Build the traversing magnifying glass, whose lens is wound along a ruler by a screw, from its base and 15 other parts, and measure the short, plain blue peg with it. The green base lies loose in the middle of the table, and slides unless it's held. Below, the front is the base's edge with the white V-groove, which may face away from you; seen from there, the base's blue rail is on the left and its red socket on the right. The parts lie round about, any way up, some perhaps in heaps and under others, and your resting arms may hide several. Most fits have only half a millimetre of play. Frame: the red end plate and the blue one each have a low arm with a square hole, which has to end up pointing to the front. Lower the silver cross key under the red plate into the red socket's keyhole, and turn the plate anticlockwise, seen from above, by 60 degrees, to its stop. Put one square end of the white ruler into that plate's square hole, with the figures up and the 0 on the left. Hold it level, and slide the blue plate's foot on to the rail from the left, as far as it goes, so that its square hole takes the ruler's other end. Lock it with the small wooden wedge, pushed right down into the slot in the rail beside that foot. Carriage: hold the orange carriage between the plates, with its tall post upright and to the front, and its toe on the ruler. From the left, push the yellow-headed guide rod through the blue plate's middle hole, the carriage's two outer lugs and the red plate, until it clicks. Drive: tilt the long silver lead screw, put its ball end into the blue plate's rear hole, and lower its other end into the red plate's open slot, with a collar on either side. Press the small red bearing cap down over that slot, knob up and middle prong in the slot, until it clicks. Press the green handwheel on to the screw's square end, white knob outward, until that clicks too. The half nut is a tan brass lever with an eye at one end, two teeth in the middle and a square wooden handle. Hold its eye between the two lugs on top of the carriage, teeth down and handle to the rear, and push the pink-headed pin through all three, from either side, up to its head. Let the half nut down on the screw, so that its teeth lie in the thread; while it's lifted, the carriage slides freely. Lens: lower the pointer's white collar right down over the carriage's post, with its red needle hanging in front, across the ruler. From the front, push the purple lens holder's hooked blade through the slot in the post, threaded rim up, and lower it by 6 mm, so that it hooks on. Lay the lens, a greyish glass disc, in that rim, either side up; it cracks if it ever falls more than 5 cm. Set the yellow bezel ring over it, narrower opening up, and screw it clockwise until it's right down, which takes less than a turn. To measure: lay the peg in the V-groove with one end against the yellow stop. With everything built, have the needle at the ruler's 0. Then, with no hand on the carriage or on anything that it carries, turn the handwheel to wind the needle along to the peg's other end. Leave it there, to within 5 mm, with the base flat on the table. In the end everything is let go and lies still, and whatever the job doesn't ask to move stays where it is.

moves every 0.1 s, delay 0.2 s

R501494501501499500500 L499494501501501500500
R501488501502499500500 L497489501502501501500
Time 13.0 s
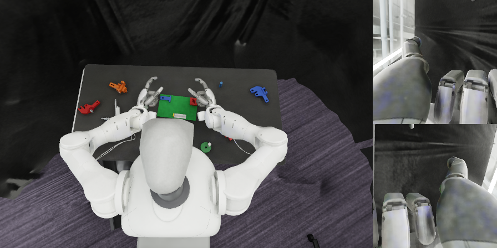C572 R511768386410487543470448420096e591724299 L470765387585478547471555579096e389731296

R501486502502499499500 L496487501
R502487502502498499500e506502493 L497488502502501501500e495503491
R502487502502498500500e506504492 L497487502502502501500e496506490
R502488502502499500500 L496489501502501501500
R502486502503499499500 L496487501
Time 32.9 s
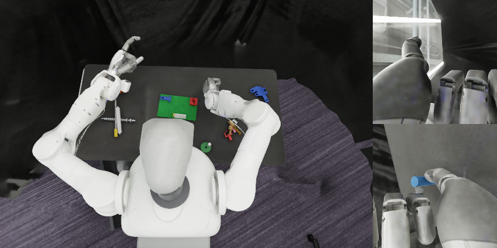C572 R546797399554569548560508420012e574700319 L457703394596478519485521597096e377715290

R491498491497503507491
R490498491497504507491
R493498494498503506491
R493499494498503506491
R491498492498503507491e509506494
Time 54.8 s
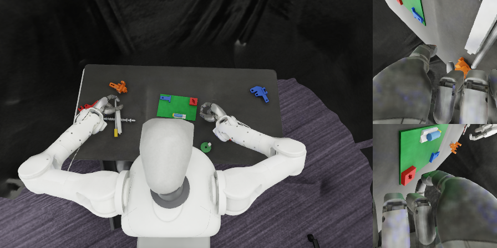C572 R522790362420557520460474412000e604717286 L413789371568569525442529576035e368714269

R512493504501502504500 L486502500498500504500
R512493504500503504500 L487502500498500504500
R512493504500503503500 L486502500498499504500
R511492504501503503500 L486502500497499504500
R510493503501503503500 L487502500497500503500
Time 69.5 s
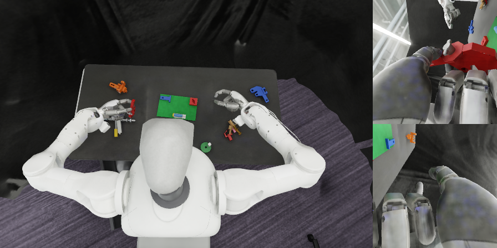C572 R540758365402521502488453413027e611706275 L437763355599491486517565575017e369717271

R492498496498495500500 L510494498500502494490
R492498496498495500500 L510495498500501494490
R491498496498494500500 L511494498500501494490
R490497495498493501500 L512493497500501493490
R490497495498493501500 L512492497501501493490
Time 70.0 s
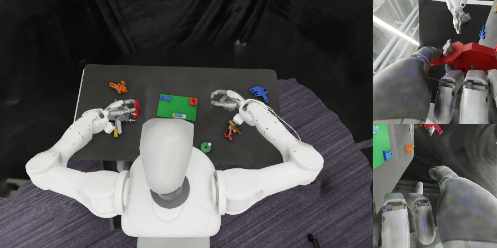C572 R535757363403520490498449414027e610707277 L443759353596479483526562574017e370720273

R490497496498493500500 L513493497501502493490
R492498497498495500500 L510494498500501494490
R492498496498495500500 L510494498500501494490
R491498495498494500500 L511494498500501494490
R490497496498494501500 L512493497500501493490
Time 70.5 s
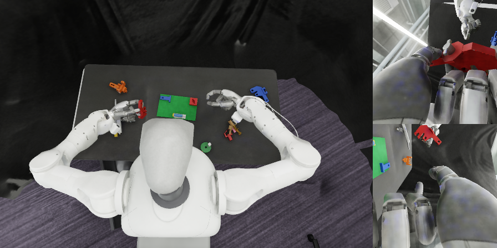C572 R530755361404519478509446416027e609708281 L449756352593468481535558573017e372722274

R490497496498493501500 L512493498501501493490
R490497495498493500500 L513493498501502493490
R492498496498495500500 L510494498500501494490
R492498496498495500500 L510494498500501494490
R491498496498494500500 L511493498500501493490
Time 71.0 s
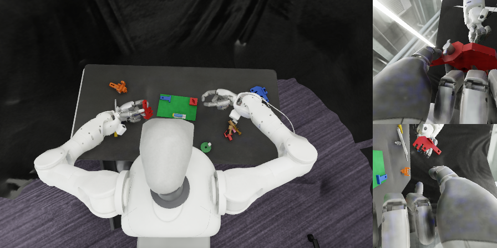C572 R525754359407517467519443420027e607709285 L455752350588457479543554572017e374725276

R490497496498493501500 L512493497500501493490e506513499
R490497495498493501500 L512493497501502493490e506515498
R490497495498494500500 L512493497501502493490
R492498496498495500500 L510494498500501494490
R492498496498495501500e495507505 L510494498500501494490
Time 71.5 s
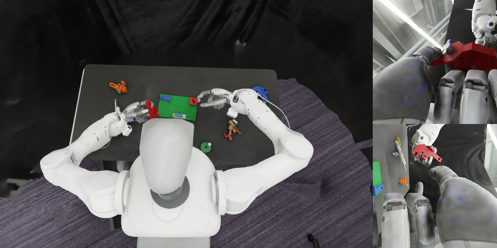C572 R520752357412514456528441425027e604710289 L461749348581447477552548571017e376730277

R491498496498494500500 L511493498500501493490
R490498495497493500500 L512493497500501493490e508515498
R490497495498493501500 L512493497500501493490e509517496
R490497495498494501500 L513494497500502493490
R492498496498495500500 L510494498501502495490
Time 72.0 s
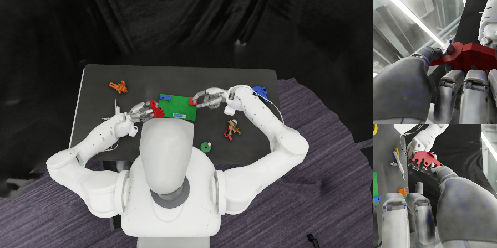C572 R515751355417511445537438431027e601712293 L466746347574437476558542570017e379736277

R493498496498495500500 L509494498501501495490
R491497496498494500500 L511494497500501493490e511516496
R490497496498493500500 L512494497500501493490e513519495
R491498496498494501500 L511494497500501494490
R492498496498495501500 L510494498500501494490
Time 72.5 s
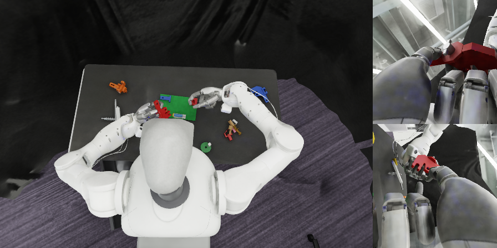C572 R510749353423508436545436438027e598713297 L472742345566429474564534568017e384742277

R493498496498495500500 L509494498500501495490
R494499497499496500500e495494508 L507496499500501496490e511514494
R495499497499497500500e495493507 L506496499501501496490e512516492
R495498498499497500500 L506497498500501496490
R495499498499496500500 L506496499500500496490
